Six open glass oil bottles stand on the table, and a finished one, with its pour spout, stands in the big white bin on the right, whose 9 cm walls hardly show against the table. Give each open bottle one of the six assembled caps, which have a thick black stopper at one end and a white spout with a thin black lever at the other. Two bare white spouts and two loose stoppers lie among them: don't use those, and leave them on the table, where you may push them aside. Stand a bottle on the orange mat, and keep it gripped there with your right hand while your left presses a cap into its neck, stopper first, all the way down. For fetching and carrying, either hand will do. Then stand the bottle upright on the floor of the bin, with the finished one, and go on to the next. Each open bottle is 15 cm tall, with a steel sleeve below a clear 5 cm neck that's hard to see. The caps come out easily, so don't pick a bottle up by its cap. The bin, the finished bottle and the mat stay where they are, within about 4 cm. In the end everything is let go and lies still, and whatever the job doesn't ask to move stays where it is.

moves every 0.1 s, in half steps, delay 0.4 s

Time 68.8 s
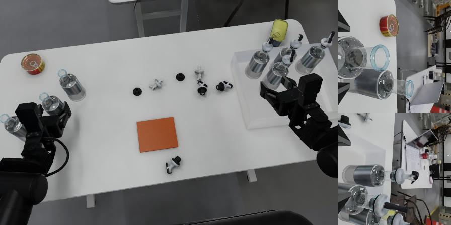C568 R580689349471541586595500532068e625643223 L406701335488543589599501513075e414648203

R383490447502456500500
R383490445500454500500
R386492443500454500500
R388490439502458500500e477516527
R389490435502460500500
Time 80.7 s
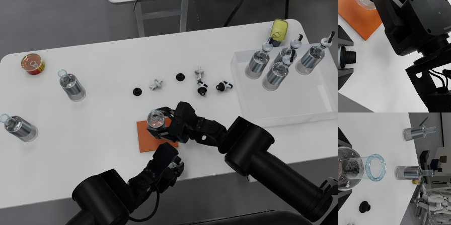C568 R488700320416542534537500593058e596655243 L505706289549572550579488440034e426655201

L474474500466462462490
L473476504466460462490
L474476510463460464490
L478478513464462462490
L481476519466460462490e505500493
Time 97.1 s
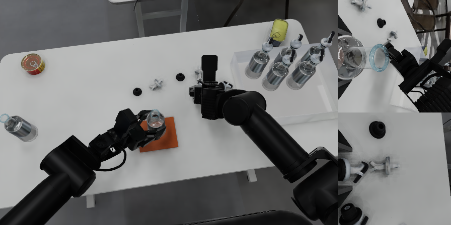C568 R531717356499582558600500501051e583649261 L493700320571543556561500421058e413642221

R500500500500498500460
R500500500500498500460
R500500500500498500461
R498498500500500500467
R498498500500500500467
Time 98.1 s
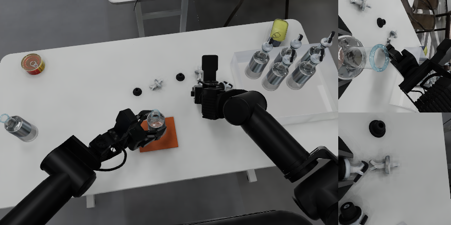C568 R531716356499582558600500501034e584649261 L493700320571543555561500421058e413643221

R485456457500496500490
R471464426500494500490
R454486397500478502490
R448500386500464502490
R447512378498456500490
R445514380498454500490
R446514384500452498490
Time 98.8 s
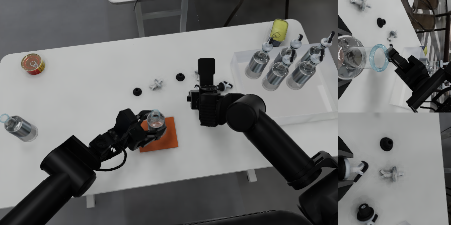C568 R526708346496582558600500506034e588651256 L493700320571543555561500421058e413643221

R446514384500452498490
R439510387500452498490
R432506392500454498490
R421500400500454500490
R412496405500454500490
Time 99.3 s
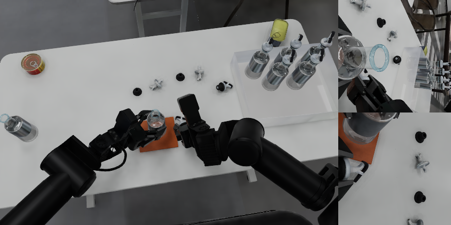C568 R510709314472582550588501548034e596653249 L493700320571543555561500421058e413643221

R416500415500468500490
R423508423502480500490
R455528452500492500490
R480542474
R499532494
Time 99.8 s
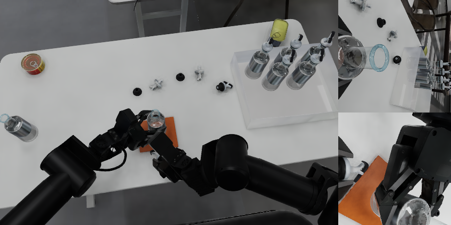C568 R490710289455582536564500577034e594653249 L493700320571543555561500421058e413643221

R499512492
hold
hold
R500502500500500500540 L500502500500500500514
R500502500500500500540 L500502500500500500511
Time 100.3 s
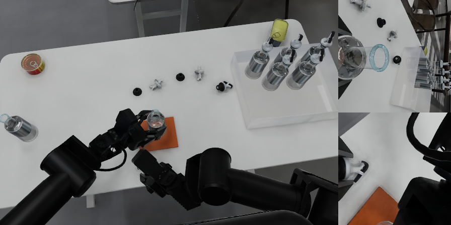C568 R484716283454582535561500579034e589655248 L493700320571543555561500421058e413643221

R500500500500500500538 L500500500500500500509
R498500500500500500518 L506490501
R500500500500500500505 L504490503
L502494502
L500496502
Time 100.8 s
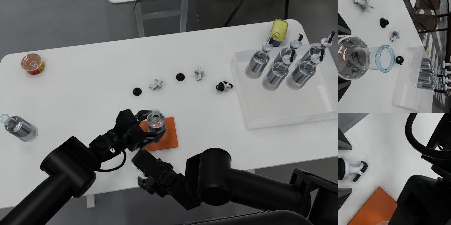C568 R484716283454582535561500579071e589655248 L492701320571544555561500421067e413643221

L500496502
R509486493 L487490492
R518470489 L473482481
R532450503503496505500 L450476457501506504500
R543438521506494511500 L439472439501516508500
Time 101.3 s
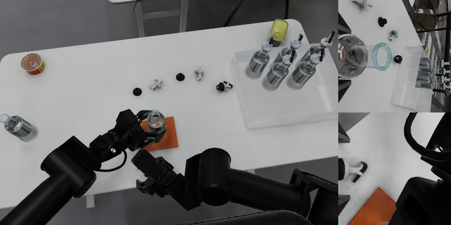C568 R484716282454582535561500579076e590655248 L493700320571543555561500421067e411641220

R553438557516488525500 L453486442499534518500
R556442582523480536500 L473500453500548526500
R566450590524478536500 L488502464499552528500
R563452587524478538500 L487506467499552530500
R560462583521482532500 L489508468501552529500
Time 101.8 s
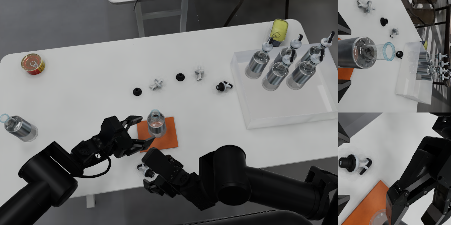C568 R490706284447577535557502582076e599651248 L484695311575546548553503415067e404635216

R557470576518486525500 L491508468501552529500
R531480560510494514500 L495508467501554529500
R513496545 L495504467502554527500
R496494522 L495506467500554526500e520504538
R496494512 L495510467499554528500e524506538
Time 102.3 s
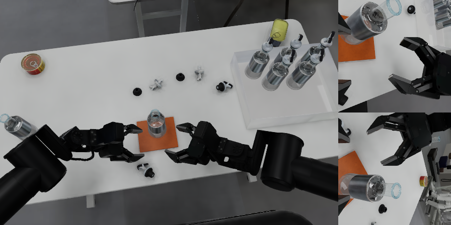C568 R504691306416544533537501593076e622637249 L480698298573568507500510400067e402629223

R499498504 L505516470500548524500
R497498504 L507522471500546522500
R499498504 L512530476500528514500
R498496502 L517534484501512506500
L510524489
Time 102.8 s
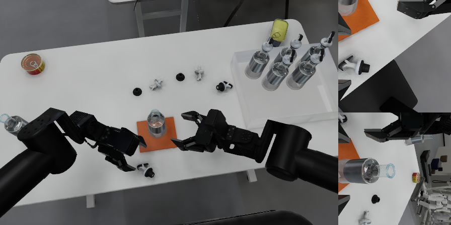C568 R506691311416543534538500593076e622636250 L479700288549584476452504412067e406629232

L505512493
L500504498
hold
hold
hold
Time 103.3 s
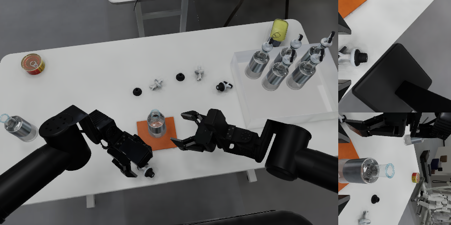C568 R506690311416543534538500593076e622636250 L481706285540587471440500420067e410630236

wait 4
R493504505 L502506498498500500484
R487508508 L505512497498500500484
R473518514 L510524491500500500489
R463526516500498500500 L512532488
R450530518 L515536484
R448530522 L515536484
R448528520 L512526488
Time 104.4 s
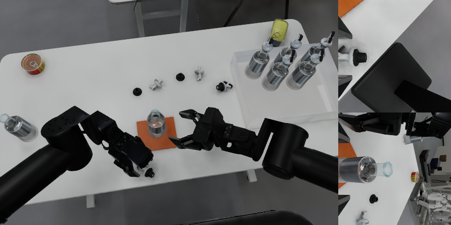C568 R503692314416542535538500592076e618638251 L482708284540587471440500420052e411631236

R455526517 L508518491
R468520511 L505508497
R477514506
R489508502
R496504497
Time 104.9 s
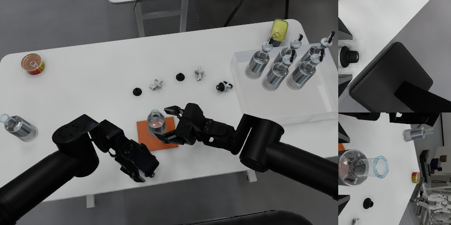C568 R491698319416542534538500593076e607644255 L485716281540587470440500420052e413634236

R500504498
R500504498
R500504498
R501504496
hold
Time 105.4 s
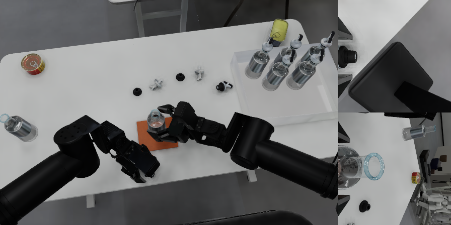C568 R488700320416542534538500593076e603646256 L485716281540587470440500420052e413634236

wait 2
R500502500500500500460 L500500500500500500460
R500500500500500500460 L500500500500500500460
R500500498500500500460 L500500500500500500460
R500500500500500500460 L500500500500500500467
R500500500500500500460 L500500500500500500467
R500500500500500500460 L500500500500500500467
hold
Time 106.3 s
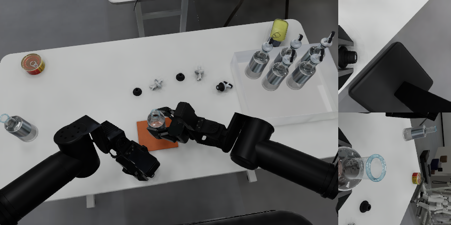C568 R488700320416542534537500593058e603646256 L485716281540587470440500420033e413634236

hold
L500480502
L500460502
L495438515516510501490
L494426525532518501490
L497434530546524503490
L497452530554528505490
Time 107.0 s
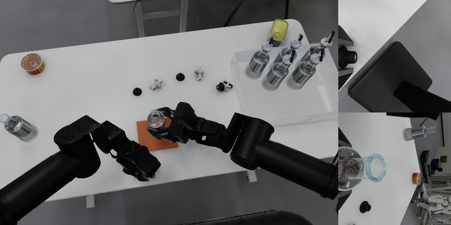C568 R488700320416542534537500593058e603646256 L486713280540587470440499420033e412633235

L498462526554530503490
L496466524552528502490
L496468524552528504490
L498468524552530504490
L498468524552530504490
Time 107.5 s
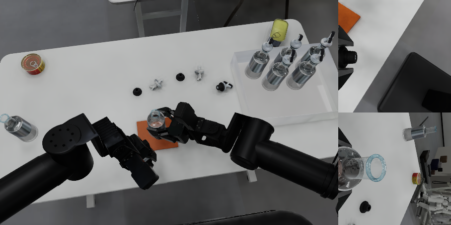C568 R488700320416542534537500593058e603646256 L485699288534594500424527441033e405626233

L496470526552528504490e481492467
L496472524552528504490e483494465
L496474522552528504490
L498474522552528504490
L501476520550528504490
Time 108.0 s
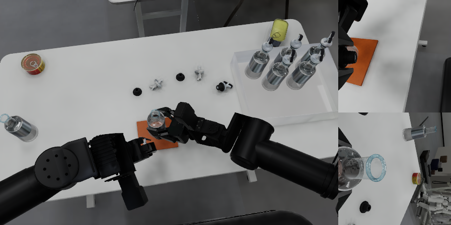C568 R488700320416542534537500593058e603646256 L486691296535586537412544482033e399622227

L501476520550526506490
L501476520550526506490
L503478521550528504490
L498480522550526504490
L498482524550526506490
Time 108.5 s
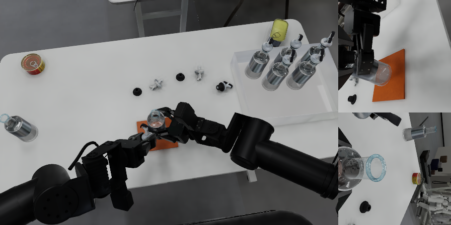C568 R488700320416542534537500593058e603646256 L486683303545564562411540523033e396620220

L500482526550526506490
L504474539542522503490
L508468550534518503490
L510484548520508503490e521528520
L512506540508500501490e523530518
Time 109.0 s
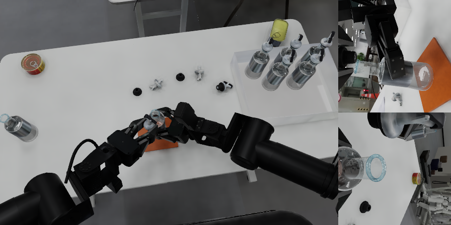C568 R488700320416542534537500593058e603646256 L489674310563529572423512563033e396622218

L507516517
L501506506
hold
hold
hold
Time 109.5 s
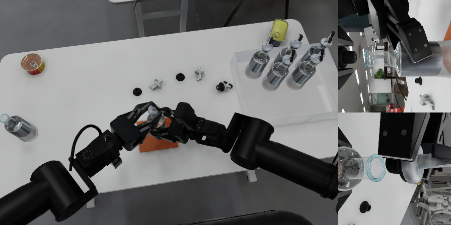C568 R488700320416542534537500593058e603646256 L492672319568519570428500570033e400627221

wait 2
L496506499
L496508497
L498514498
L500516498
L500514498
L503512496
L503516496
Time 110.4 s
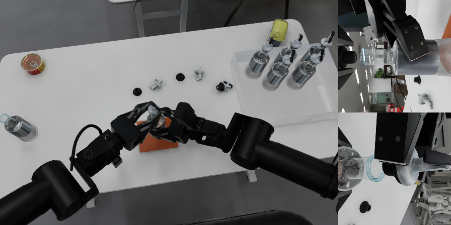C568 R488700320416542534537500593058e603646256 L491673319568519571428500569033e400628221

L503514496
L500514498
L500516498
L500516498
L500516498
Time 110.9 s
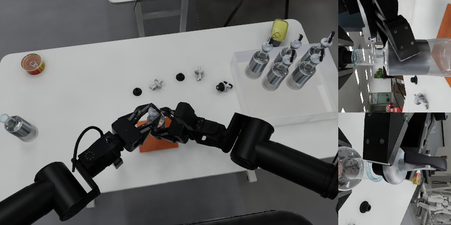C568 R488700320416542534537500593058e603646256 L491676319568519571428500569033e401629221

L501518496
L501516496
L501518496
L499524496
L499526494
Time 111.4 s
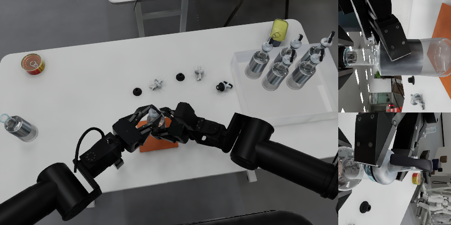C568 R488700320416542534537500593058e603646256 L491679319568518571428500569033e403631222

L500500500500500500490
hold
hold
hold
hold
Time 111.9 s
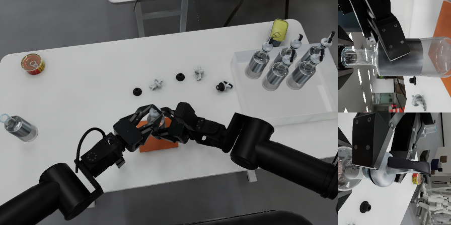C568 R488700320416542534537500593058e603646256 L492679319569516571428500570033e403632222

L500502500500500500540
L500502500500500500540
L500502500500500500538
L500500500500500500519
L500500500500500500506
hold
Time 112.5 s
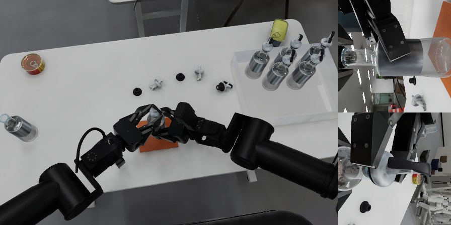C568 R488700320416542534537500593058e603646256 L492679319569517571428500570056e403632222

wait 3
R509482506 L484496485
R518464511 L466492470
R555446525502506502490 L428498460496496487500
R584438532504510503490 L399504459490492472500
R612450534502522500490 L394518469484486459500
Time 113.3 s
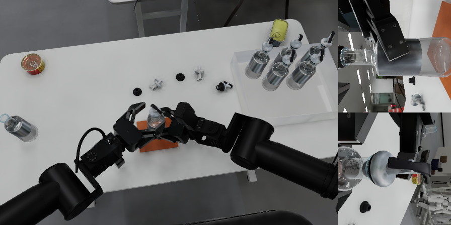C568 R488700319416543533537501593058e606644256 L491679319569517571428500570075e402631220

R618454531502532500490 L408518479480482448500
R621458526502540500490 L428518482479482444500
R617458525502542502490e564466445 L439514486481482444500
R615458527500542502490e555466448 L445512487481482442500
R617460529500544502490 L445512487481484442500
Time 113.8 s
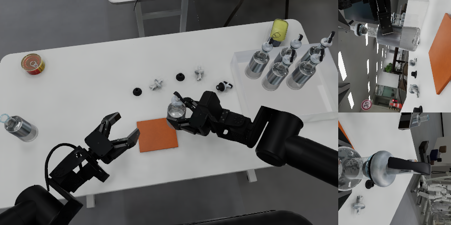C568 R507689325420543543548500588058e618638253 L472678312567505575427523564075e398628211

R618460531502544502490 L445510487481484442500
R618462531502544500490 L447508489479482442500
R618468535502544500490 L449508488479484442500
R617470539502544500490 L445506487481484442500e499500467
R616488545502542500490 L441506488481482444500e499498469
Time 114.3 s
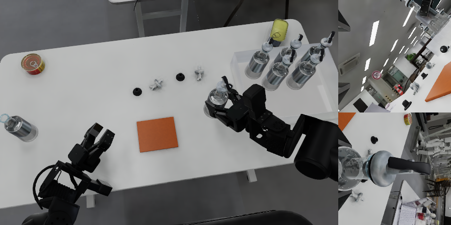C568 R540679334446542573580501560058e633627241 L453681308549486586447573542075e400632204

R613500551502542500490 L441506488481482442500
R599542555500534500490 L443506489483484443500
R578570559502524502490 L443504491483484443500
R546594544500514502490e454574497 L441506490481482442500
R524598528e450574496 L443504491481482444500
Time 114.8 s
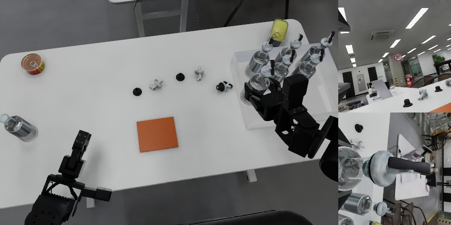C568 R567675343475542587596500528058e638621237 L440683306527483595484596522075e399632199

R510580512 L443504489483484445500
R507558505 L443504489483484443500
R501526504 L441508488481484442500
R499504504 L441508488481484444500
L439508490483484445500
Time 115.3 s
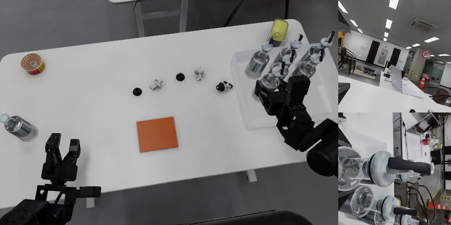C568 R582697353488542590599500513058e630634237 L424685304502493600540591506075e396626195

L441508490483484445500
L441508488481484444500
L443506489481484444500
L439506488483484445500
L435508487483484445500
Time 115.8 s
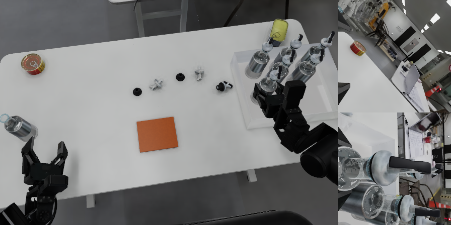C568 R582700353488542590599500513058e628637237 L409688301487514598582557502075e393619192

L420512491483486453500
L408514495486488459500
L429514513493492479500
L457514529497498493500
L486508526
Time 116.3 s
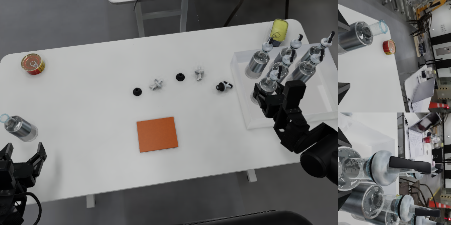C568 R582700353488542590599500513058e628637237 L394691299486536592599514510075e390611192

L492496515e505516493
L501496504e503510492
hold
hold
hold
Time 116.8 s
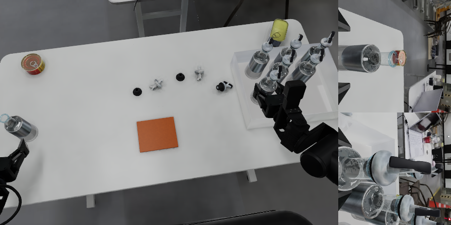C568 R582700353488542590599500513058e628637237 L382694302488543590599500513075e389611193

L500498502
hold
hold
hold
hold
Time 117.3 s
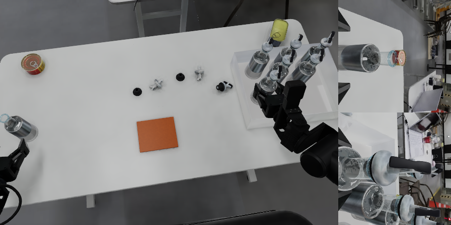C568 R582700353488542590599500513058e627637237 L382694302488543590599500513075e390612192

R500500500500500500514 L500504510
R500500500500500500510 L499506520
R502482488500500500509 L496508540
R504462474 L493512556
R496444451499494494500 L492516563
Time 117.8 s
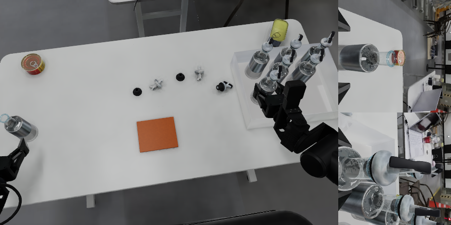C568 R582700353488542590599501513059e629636236 L382695302488543589599500513075e391614192

R483440432496490489500 L492514563
R466460438486476473500 L492510549
R455482450478462460500 L494506536
R454484472477458456500 L495502517
R454484486476458458500 L499500506
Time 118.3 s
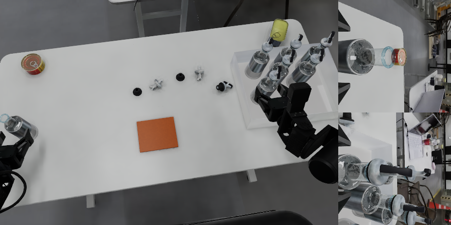C568 R580691344487544589599498516067e634629236 L381700314488543589599500513075e394622196

R453484504478458458500
R452486519480458458500
R450488530480458460500
R453490537480458460500
R457494542480458458500
